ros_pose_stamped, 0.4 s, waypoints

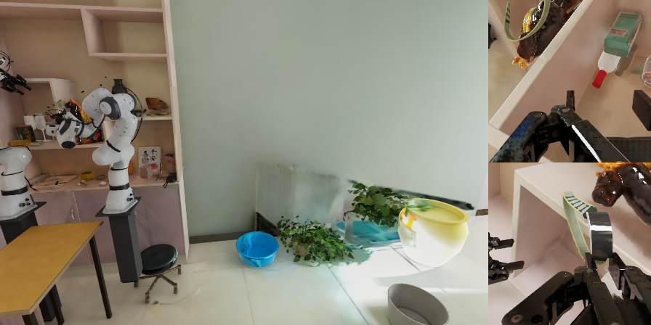R 265 120 554, 76 49 43, 61 -28 -74, 21. L 299 311 715, 61 -42 -67, 8 88 -47, 60. Camera -1484 -930 711, 95 -12 -29, -12 -99 0
right_pose: {position: {x: 0.2655, y: 0.1200, z: 0.5543}, orientation: {x: -0.521, y: 0.104, z: -0.607, w: 0.590}}
right_gripper: {position: 0.0210}
left_pose: {position: {x: 0.2994, y: 0.3109, z: 0.7154}, orientation: {x: -0.042, y: 0.912, z: -0.245, w: 0.325}}
left_gripper: {position: 0.0599}

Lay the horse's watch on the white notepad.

right_pose: {position: {x: 0.2143, y: 0.1460, z: 0.4646}, orientation: {x: -0.672, y: 0.111, z: -0.410, w: 0.607}}
right_gripper: {position: 0.0048}
left_pose: {position: {x: 0.2992, y: 0.3111, z: 0.7153}, orientation: {x: -0.041, y: 0.912, z: -0.245, w: 0.325}}
left_gripper: {position: 0.0604}
